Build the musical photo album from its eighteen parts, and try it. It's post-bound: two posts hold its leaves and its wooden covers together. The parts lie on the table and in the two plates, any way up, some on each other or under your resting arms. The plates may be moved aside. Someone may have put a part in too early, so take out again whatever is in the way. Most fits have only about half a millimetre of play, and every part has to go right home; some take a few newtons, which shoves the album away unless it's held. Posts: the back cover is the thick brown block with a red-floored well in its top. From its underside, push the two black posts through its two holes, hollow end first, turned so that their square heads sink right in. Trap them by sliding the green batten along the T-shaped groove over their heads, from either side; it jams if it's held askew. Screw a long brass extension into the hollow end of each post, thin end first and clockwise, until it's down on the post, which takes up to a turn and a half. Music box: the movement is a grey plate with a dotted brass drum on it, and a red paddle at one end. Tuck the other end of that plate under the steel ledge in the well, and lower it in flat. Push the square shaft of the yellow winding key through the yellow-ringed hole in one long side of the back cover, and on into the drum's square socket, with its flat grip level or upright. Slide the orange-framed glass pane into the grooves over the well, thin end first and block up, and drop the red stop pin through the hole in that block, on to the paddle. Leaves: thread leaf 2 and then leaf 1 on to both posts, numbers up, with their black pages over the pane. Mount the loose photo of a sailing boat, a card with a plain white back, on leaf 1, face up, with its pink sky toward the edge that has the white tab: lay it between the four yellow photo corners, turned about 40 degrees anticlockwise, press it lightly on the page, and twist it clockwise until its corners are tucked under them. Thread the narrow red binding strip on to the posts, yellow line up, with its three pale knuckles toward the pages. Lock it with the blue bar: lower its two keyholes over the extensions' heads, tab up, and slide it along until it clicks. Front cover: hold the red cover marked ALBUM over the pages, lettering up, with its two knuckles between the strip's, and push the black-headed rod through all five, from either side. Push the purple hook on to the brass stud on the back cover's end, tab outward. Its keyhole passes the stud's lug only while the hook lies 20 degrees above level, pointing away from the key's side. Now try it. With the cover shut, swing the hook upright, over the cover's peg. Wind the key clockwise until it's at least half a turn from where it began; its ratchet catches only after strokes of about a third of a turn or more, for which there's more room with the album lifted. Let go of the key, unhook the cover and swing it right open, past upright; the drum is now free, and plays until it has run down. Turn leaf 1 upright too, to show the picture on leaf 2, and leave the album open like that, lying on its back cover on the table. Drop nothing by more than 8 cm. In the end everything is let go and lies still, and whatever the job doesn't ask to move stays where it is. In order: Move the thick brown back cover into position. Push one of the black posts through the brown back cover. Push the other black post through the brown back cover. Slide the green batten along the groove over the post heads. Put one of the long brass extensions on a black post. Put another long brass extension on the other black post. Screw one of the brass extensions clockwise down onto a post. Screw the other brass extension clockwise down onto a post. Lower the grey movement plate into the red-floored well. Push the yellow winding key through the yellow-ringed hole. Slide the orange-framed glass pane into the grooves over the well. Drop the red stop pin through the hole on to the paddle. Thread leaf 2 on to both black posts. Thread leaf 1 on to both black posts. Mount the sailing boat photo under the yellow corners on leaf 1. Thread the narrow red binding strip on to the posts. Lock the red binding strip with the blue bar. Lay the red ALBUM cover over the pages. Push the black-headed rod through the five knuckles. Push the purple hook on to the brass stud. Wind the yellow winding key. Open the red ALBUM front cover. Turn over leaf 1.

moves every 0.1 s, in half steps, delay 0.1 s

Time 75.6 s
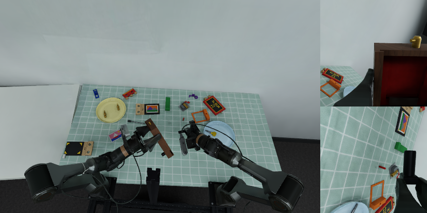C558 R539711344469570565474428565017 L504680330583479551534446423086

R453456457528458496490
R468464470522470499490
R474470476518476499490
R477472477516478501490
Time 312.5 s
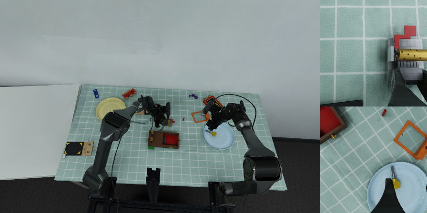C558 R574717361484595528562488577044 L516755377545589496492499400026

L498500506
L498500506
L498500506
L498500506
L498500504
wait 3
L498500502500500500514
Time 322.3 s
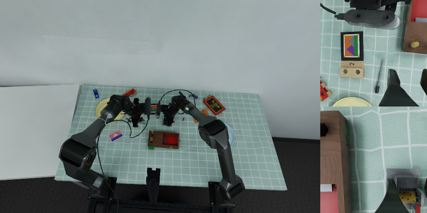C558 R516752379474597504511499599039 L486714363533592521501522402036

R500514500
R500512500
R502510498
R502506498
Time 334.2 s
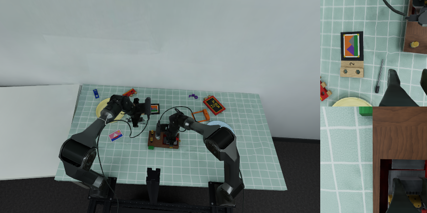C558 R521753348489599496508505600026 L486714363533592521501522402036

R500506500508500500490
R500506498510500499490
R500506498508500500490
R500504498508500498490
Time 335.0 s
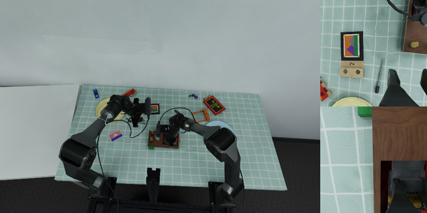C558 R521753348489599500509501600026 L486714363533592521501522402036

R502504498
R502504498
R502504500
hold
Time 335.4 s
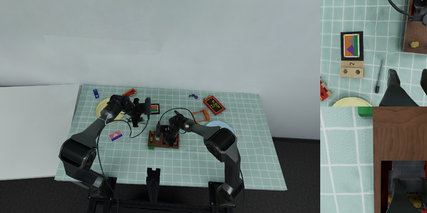C558 R521753348489599501508500600026 L486714363533592521501522402036

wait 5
R496502498
R494502498500500502490
R490502501
R488502501500498504490
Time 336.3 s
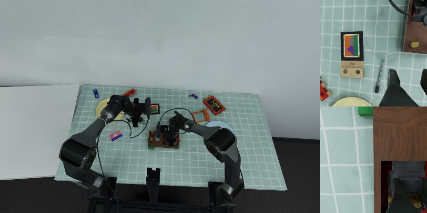C558 R521753348490599502508499600026 L486714363533592521501522402036

R486502501
R482504501
R482502501
R482502501500498506490
R484502501
R486504501
R488502501
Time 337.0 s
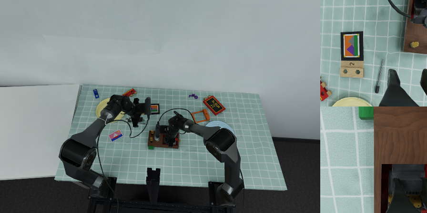C558 R520753349489599502507498600026 L486714363533592521501522402036

R490502501
R490504501
R490502501
R490502501
R490502501
R490504501
R490504501
R490502501
R492502500
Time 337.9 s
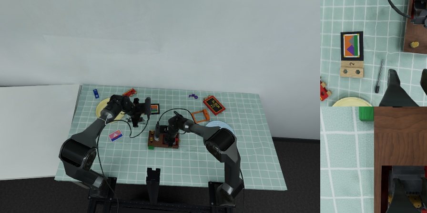C558 R519753349488599502507498600026 L486714363533592521501522402036

R492502500
R492502500
R492502500
R494502500
R496502500
hold
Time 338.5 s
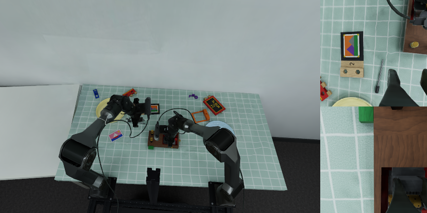C558 R518753349487599502507499600026 L486714363533592521501522402036

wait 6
R500502500500500506490
R502504500501500512490
R504504500501500516490
R506504500501500516490
R506504500501500512490
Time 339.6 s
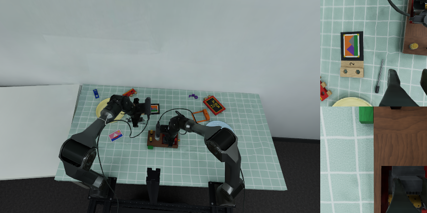C558 R518753349481598502507499600026 L486714363533592521501522402036

R506504500501500510490
R508502498
R508502498
R510502497500502502490
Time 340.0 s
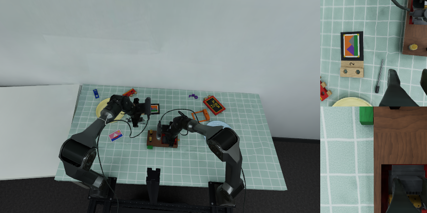C558 R517753349475597502507499600026 L486714363533592521501522402036

R510502495
R510502497
R510502497
R510502497
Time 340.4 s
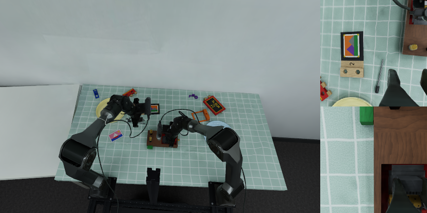C558 R517753349474597503507499600026 L486714363533592521501522402036

R510502495
R508502496
R510502497
R510502497
R510502497
R510502495
R508502496
R510502497
R510502497
R510502497
R510502495500502500514
R510502495500502500508
R510502495
R512498493
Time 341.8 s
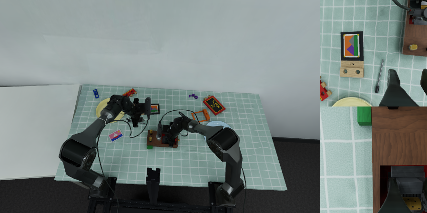C558 R517754350473596504508498600035 L486714363533592521501522402036

R511496491
R511496491
R511496491
R511496491
R511496491
R515478491
R519460491
R520452493
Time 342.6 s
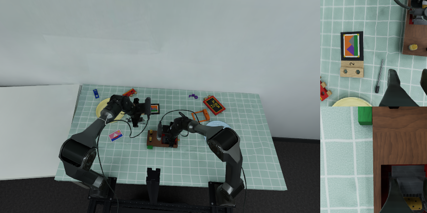C558 R518754349473596504508498600034 L486714363533592521501522402036

R518450499
R516460501
R514466503
R510470505
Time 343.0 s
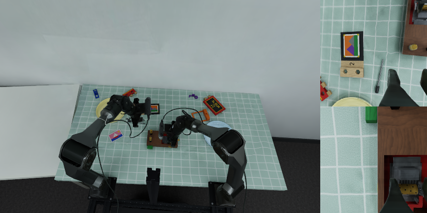C558 R520748348473596502507500600034 L486714363533592521501522402036

R508474505
R504476506
R504476508
R504480508
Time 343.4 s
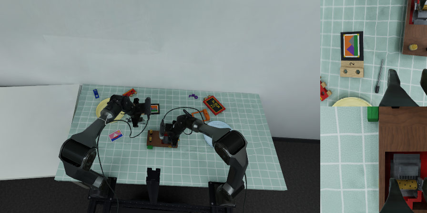C558 R520746348474596502507500600034 L486714363533592521501522402036

R503480510
R503482510
R503482510
R503482510
R503482510
R503484510
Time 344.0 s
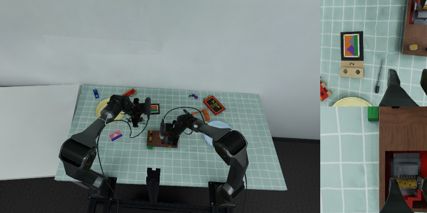C558 R521746348474596502507500600034 L486714363533592521501522402036

R500486508
R500492504
R500494502
R500496502
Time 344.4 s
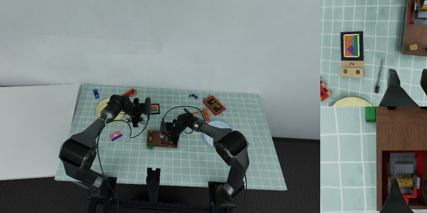C558 R521744348474596503507499600034 L486714363533592521501522402036

R500496502
R500496502
R500494502
R500494502
R500496502
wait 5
R521494515500504500500
R540490528502506498500
R560488536502510498500
R571486540504510498500
R579488539504510498500
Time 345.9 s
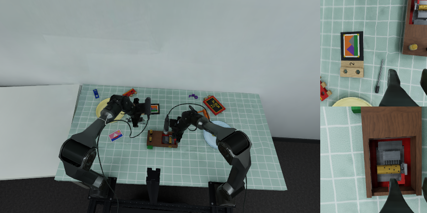C558 R528742353474597505513498599034 L486714363533592521501522402036

R556494523502506498500
R557500514500506498500
R567502514498508496500
R581502517498510496500
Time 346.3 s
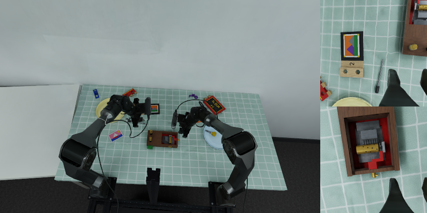C558 R538740359475596509519496598034 L486714363533592521501522402036

R559504510500508498500
R560506504500506498500
R568506504498508496500
R583506507498510496500
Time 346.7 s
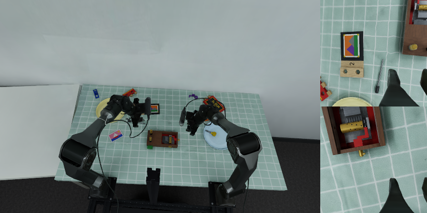C558 R549740362477597511525495597034 L486714363533592521501522402036

R560506502498508496500
R562510496498508496500
R570512492496510496500
R584512491496512496500
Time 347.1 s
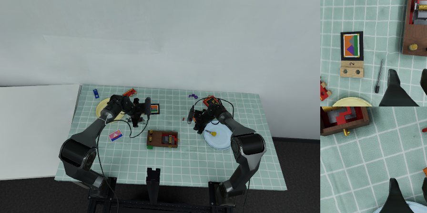C558 R562740364480597513533495594034 L486714363533592521501522402036

R562510490498506498500
R561514486496506498500
R567516482496508496500
R573516481494512496500
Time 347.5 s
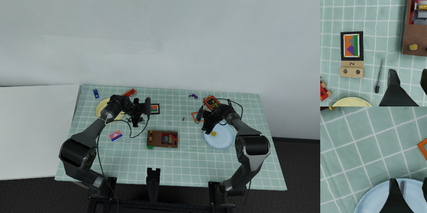C558 R572741364482597513538495592034 L486714363533592521501522402036

R549512483496506498500
R541514483496504498500
R537514480496504498500
R539514480496506498500
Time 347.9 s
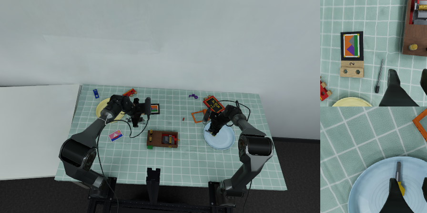C558 R582742363483598513543496590034 L486714363533592521501522402036

R525512484
R521510487
R517510487498500500500
R519510487498502500500
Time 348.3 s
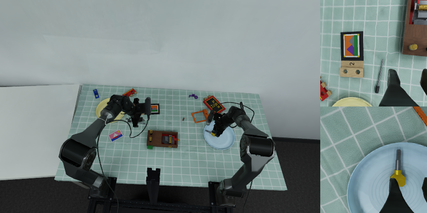C558 R586743361484598512546496589034 L486714363533592521501522402036

R513510489
R511510489
R511510489498500500500
R509510489
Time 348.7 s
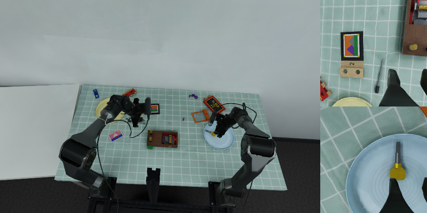C558 R589743360485598512547497588034 L486714363533592521501522402036

R507508492498500500504
R505510490
R503508490
R503508490498500500500
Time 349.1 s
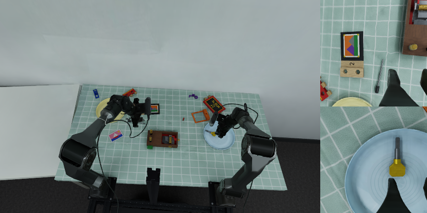C558 R591744359485598511548497588037 L486714363533592521501522402036

R501508492
R500508494
R500508494
R500508494
R500508494
R498508494
R498506494
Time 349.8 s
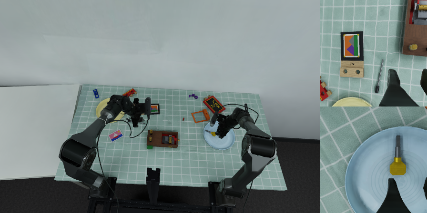C558 R591744359485598511548498588037 L486714363533592521501522402036

R500506496
R500504496
R500504498
R500504498
R500504498
R498504498
R498504498
R498504498
R498504496
R498504496
R500504498
hold
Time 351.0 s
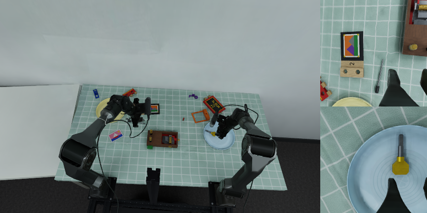C558 R591744358485598510548498588037 L486714363533592521501522402036

hold
R496518502500498504500
R494532504500496508500
R494536504499496508500
R492536504499498508500
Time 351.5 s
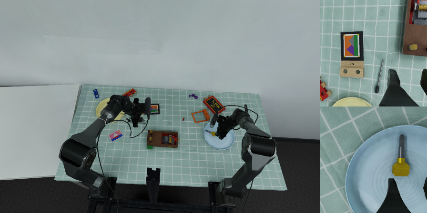C558 R591746358483598510546499589037 L486714363533592521501522402036

R492532504498500506500
R492528504
R494522502
R494520500
